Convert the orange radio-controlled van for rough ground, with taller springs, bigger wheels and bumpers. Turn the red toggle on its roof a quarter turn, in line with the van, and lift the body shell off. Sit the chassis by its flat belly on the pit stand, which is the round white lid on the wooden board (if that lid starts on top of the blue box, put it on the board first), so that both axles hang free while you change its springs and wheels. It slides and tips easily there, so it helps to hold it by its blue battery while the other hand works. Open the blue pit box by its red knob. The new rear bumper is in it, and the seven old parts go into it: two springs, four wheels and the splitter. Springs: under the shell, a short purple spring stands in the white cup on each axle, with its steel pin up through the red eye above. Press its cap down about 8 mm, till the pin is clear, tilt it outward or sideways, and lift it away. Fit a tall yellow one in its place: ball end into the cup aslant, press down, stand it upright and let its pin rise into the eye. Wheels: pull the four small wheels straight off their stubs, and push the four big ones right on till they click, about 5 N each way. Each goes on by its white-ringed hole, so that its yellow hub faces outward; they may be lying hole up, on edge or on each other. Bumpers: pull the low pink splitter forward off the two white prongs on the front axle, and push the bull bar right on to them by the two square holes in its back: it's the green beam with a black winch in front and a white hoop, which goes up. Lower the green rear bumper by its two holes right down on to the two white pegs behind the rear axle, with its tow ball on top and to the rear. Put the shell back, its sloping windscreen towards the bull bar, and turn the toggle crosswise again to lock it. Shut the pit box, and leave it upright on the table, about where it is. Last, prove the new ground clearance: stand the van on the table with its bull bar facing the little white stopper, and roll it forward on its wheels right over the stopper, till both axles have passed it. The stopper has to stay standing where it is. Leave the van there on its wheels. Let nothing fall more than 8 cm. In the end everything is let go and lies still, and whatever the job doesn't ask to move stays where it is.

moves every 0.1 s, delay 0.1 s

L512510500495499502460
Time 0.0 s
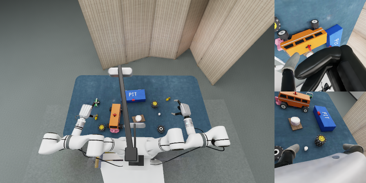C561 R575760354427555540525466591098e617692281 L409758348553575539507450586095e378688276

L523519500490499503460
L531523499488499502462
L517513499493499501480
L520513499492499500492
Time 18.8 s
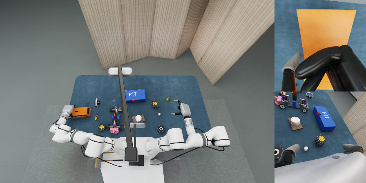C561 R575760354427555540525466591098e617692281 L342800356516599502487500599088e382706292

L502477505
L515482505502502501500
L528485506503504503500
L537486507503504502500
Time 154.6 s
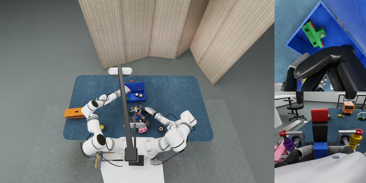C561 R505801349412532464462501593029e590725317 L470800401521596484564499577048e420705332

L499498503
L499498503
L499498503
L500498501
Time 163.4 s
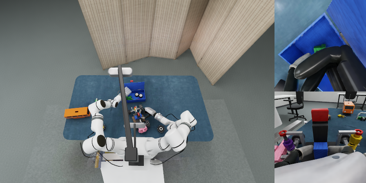C561 R505801349412532464462501593029e590725317 L468808405501600492554506584041e432707335

L499515495498496496500
L502512498
L502510499
L501507498
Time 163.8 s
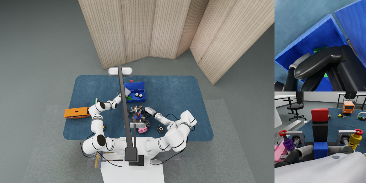C561 R505801349412532464462501593029e590725317 L468813404506599491550504586041e431712334

L501506498
L501507498
L501509498
L502510497
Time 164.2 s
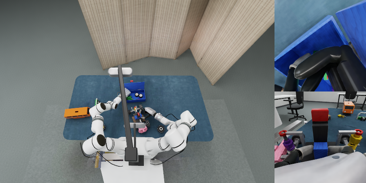C561 R505801349412532464462501593029e590725317 L468815404506599491550504586041e431714333

L501506498500500500460
L501503498500500500460
L501501499500500500474
L501501499500500500474
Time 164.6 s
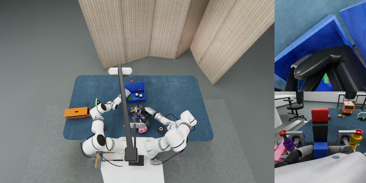C561 R505801349412532464462501593029e590725317 L468817404506599491550504586031e431716332

L502501498500500500474
L502501498
L501501499
hold
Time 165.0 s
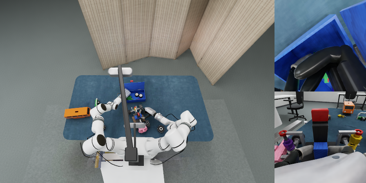C561 R505801349412532464462501593029e590725316 L468817404506599492550504587031e431716332

hold
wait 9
R500500498500503500490 L500492500
R501498497500506499490 L501483502
R501499496499511499490 L500472504
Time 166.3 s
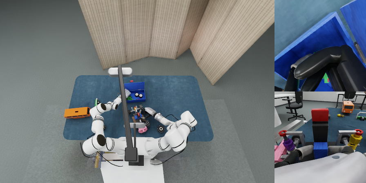C561 R505801349412533466464500593029e591726315 L468816403506599490550505586031e431714333

R501499495498515499490 L500466505
R500500495498518500490 L500464504
R499500494498518501490 L501465503502498499490
R498502495498513501490 L504473493506493495490
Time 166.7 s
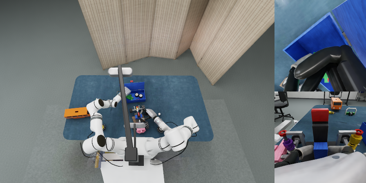C561 R506800347408536486485500599029e595730306 L468804403506599490550506586031e430703336

R498504496498509501490 L508480484510488492490
R498503497498505500490 L509487478510486491490
R498503497 L510487480510486491490
R499503497 L514489476507485493490
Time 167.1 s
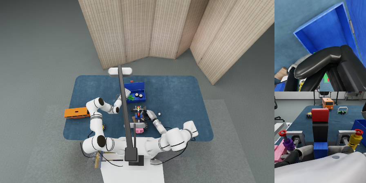C561 R506801347406535496496501600029e594735300 L472797396515599503536491593031e432700336

R499503497 L517491473505483495490
R499503497 L523494475499484499490
R499503497 L524498479493486502490
R499503497 L516496491495492501490
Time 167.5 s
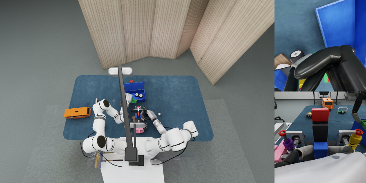C561 R506801347406535496496501600029e594735300 L479796384516598508516490598031e440706336

R499503497 L514498493494494502490
R499503497 L512501493493493504490
R499503497 L519500491493494502490
R499503497 L510500496496496501490
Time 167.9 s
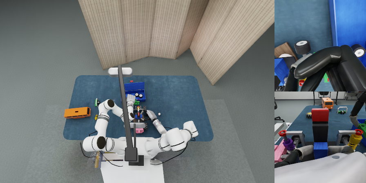C561 R506801347406535496496501600029e594735300 L485797380511599498507501600031e448706336

R499503497 L508500499
R499503497 L506501498
R499503497 L507501497500499500490
R499503497 L505500499
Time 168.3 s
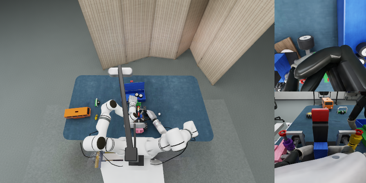C561 R506801347406535496496501600029e594735300 L488799377510599495505504600031e452706335

R499503497 L505500500500498500490
R499503497 L505500500
R499503497 L505500500
R499503498 L503500500
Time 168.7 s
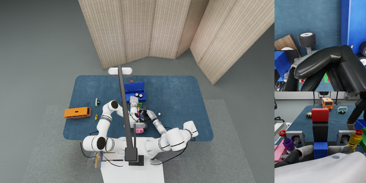C561 R506801347406535496496501600029e594735300 L491800376510599494504505600031e454708335

R499503497 L501498501
R499503497 L500497503
R499503497 L499497503
R499503497 L499497503
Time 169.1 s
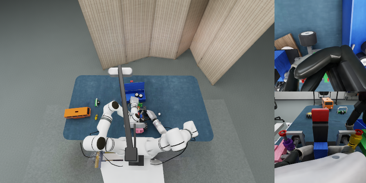C561 R506801347406535496496501600029e594735300 L491800375510599494504505600031e455708334

R499503497 L499497503
R499503497 L499497503
R499503497 L500497503
R499503498 L500498502
R499503497 L499498502
R499503497
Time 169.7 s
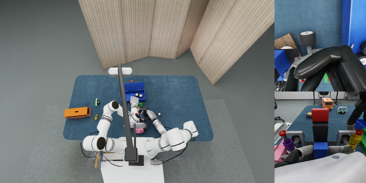C561 R506801347406535496496501600029e594735300 L491800376510599495504505600031e455708334

R499503498
R499503497
R499503497
R499503497 L500501499
R499503497 L500502498499500498490
R499503498 L500505498
R499503498 L500508499
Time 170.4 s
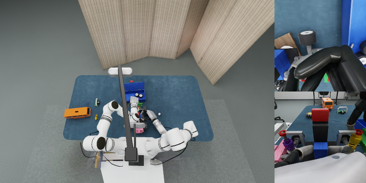C561 R506801347406535496496501600029e594735300 L492800376511599495503505600031e455708334

R499503497 L500510500
R499503497 L500511499
R499503497 L499509499
R499503497 L500508499
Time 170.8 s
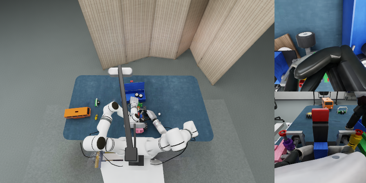C561 R506801347406535496496501600029e594735300 L492803376512599495503505600031e455711334

R499503497 L499508500
R499503497 L499508500
R499503497 L499507500
R499503497 L500504500
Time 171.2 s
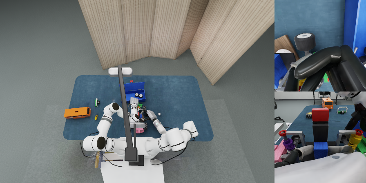C561 R506801347406535496496501600029e594735300 L492806376512599494503505600031e455712333

R499503497 Le504497500
R499503497 Le504496500
R499503497
R499503497
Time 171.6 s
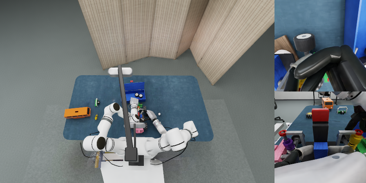C561 R506801347406535496496501600029e594735300 L492806376512599495503505600031e456712333

R499503497
R499503497
R499503497
R499503497
R499503497
R499503497
R499503497
R499503497
R499503497 L499500500500500500517
R499503497 L499500500500500500517
R499503497 L499500500500500500512
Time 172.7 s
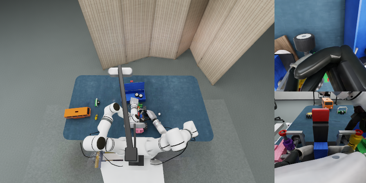C561 R506801347406535496496501600029e594735300 L492806376512599495504505600033e456712333

R499503497 L500500500500500500505
R499503497
R499503497
R499503497
R499503497 L493489499500500499500
R499503497 L486479499500499498500
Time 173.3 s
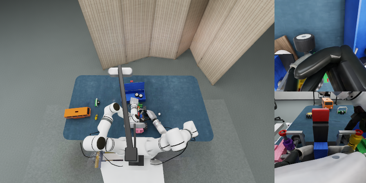C561 R506801347406535496496501600029e594735300 L491806375512599494504506600037e455712333

R499503497 L483483497502497492500
R499503497 L485493490502497486500
R499503497 L483500485501497485528
R499503497 L483500487502497485528
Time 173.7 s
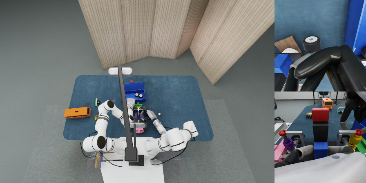C561 R506801347406535496496501600029e594735300 L486801373528596497500503600043e445709335

R499503497 L484506487502497485514
R499503497 L486511488501497487505
R499503497 L491509492501498492500
R499503497 L500509495500500497500
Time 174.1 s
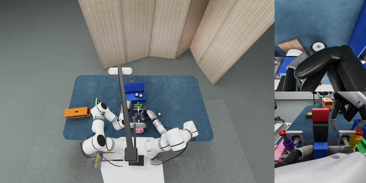C561 R506801347406535496496501600029e594735300 L480803369546589501496501600061e433714333

R499503497 L504509498500500498500
R499503497 L505510498
R499503497 L503507498
R499503497 L503505499
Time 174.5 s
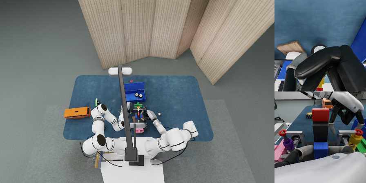C561 R506801347406535496496501600029e594735300 L481806367549587501495501600062e433718332

R499503497 L504506500
R499503497 L505507499
R499503497 L505507498
R499503497 L504505499
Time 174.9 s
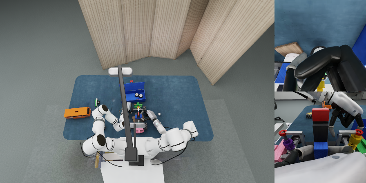C561 R506801347406535496496501600029e594735300 L482808367549587501495501600062e434719331

R499503497 L503503499500500500460
R499503497 L502501499500500500460
R499503497 L501500499500500500460
R499503497 L501500500500500500463
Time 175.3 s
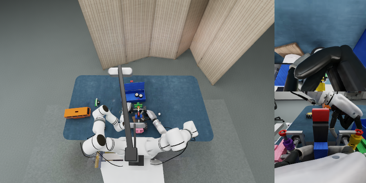C561 R506801347406535496496501600029e594735300 L483810367549587501495501600043e435720331

R499503497 L501500500500500500463
R499503497 L501500500500500500463
R499503497
R499503497
R499503497
R499503497
R499503497
R499503497
R499503497
R499503497
R499503497
R499503497
R499503497
R499503497
R499503497
R499503497 L496500500
R499503497 L492500499
R499503497 L488500499
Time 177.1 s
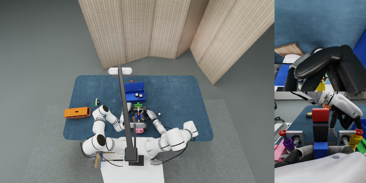C561 R506801347406535496496501600029e594735300 L482810367549587501496501600043e434720331

R499503497 L486501500
R500503498 L486501501
R500503498 L486501501
R500503498 L487501500
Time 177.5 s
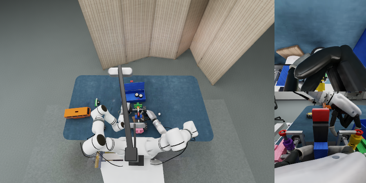C561 R506801347406535496496501600029e594735300 L479810367550587501496501600043e432720331

R500503498 L487501500
R500503498 L489500501
R500503498 L492500501
R500503498 L495500500
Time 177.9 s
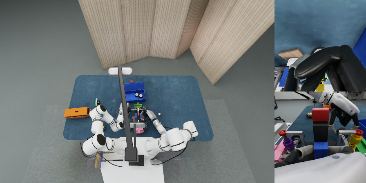C561 R506801347406535496496501600029e594735300 L476810367549587501496501600043e430719331

R500503498 L496501499
R500503498 L496501500
R500503498 L496501500
R500503498 L496500500
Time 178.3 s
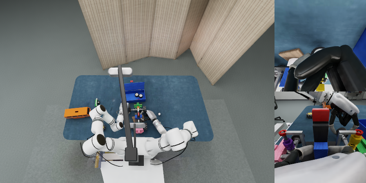C561 R506801347406535496496501600029e594735300 L476810367549587501496501600043e430719331

R500503498 L497500501
R500503498 L498500501
R500503498
R500503498
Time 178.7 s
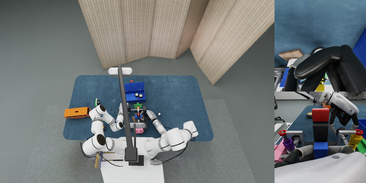C561 R506801347406535496496501600029e594735300 L475810367549587501496501600043e429718331

R500503498
R500503498
R500503498
R500503498 L488490510503506505490
R500503498 L477480521506511509490
R500503498 L472474527508513511490
R500503498 L474475524507514511490
R500503498 L477477524507514512490
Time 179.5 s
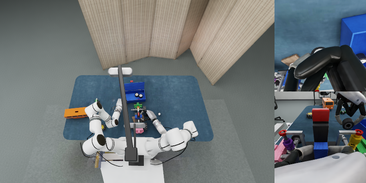C561 R506801347406535496496501600029e594735300 L467803374540592502507494600043e425710333

R500503498 L479478525507514512490
R500503498 L487482524507514512490
R500503498 L491485526507513512490
R500503498 L503490525507514511490
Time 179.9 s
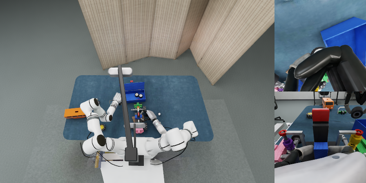C561 R506801347406535496496501600029e594735300 L458794385523597506530487595043e423698334

R500503498 L508492526507514511490
R500503498 L518497525507514512490
R500503498 L524500525507514512490
R500503498 L530504523506514510490
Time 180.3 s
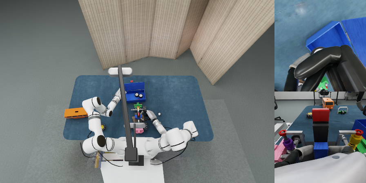C561 R506801347406535496496501600029e594735300 L461791396508599513549484586043e428695336

R500503498 L529505522506513510490
R500503498 L522505514504509508490
R500503498 L522506514504508507490
R500503498 L525509519505510509490
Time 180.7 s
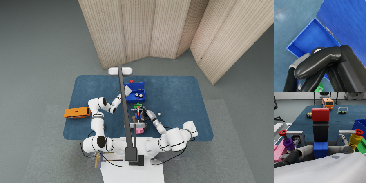C561 R506801347406535496496501600029e594735300 L471793405499598520563485576043e436699337

R500503498 L523507515504509508490
R500503498 L513517506502505504490
R500503498 L506526502501503502490
R500503498 L503524498
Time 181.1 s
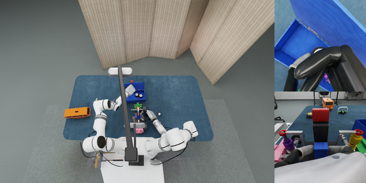C561 R506801347406535496496501600029e594735300 L478797410493596526571486569043e441705336

R500503498 L501518499
R500503498 L501516500
R500503498 L500518497
R500503498 L501514498
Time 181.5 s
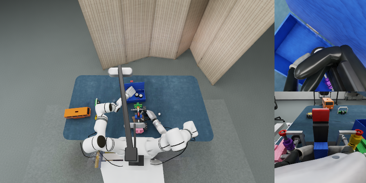C561 R506801347406535496496501600029e594735300 L478805410493596526572487569043e442714334

R500503498 L501511499
R500503498 L501508498
R500503498 L501508498
R500503498 L501508499
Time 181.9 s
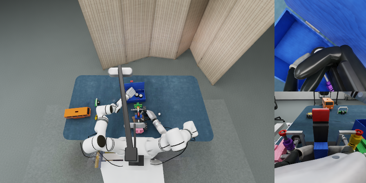C561 R506801347406535496496501600029e594735300 L478808410493596526572487569043e443718332

R500503498 L501510498
R500503499 L500510498
R500503498 L500507498499500501518
R500503498 L501503498499500501518
